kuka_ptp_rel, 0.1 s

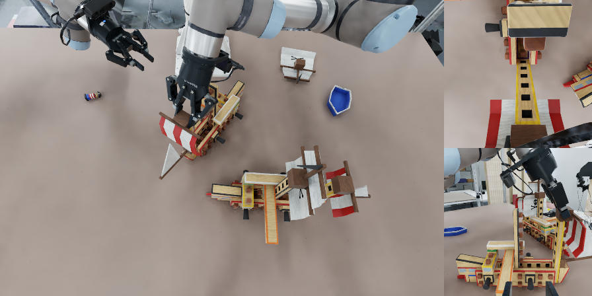R joints 1 -95 111 6 56 13, 277 -183 225, 55 76 -34, 81 -58 0, 43. L joints -30 -141 -96 -100 -93 -217, 506 -53 247, 40 -30 -87, 60 80 0, 41. Camera 803 7 704, -42 7 -91, 6 100 5

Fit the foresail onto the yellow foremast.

R: GRIP(43.3)
L: PTP_REL {A1 0.02, A2 -0.02, A3 0.10, A4 -0.08, A5 0.01, A6 -0.01}
L: GRIP(0.9)
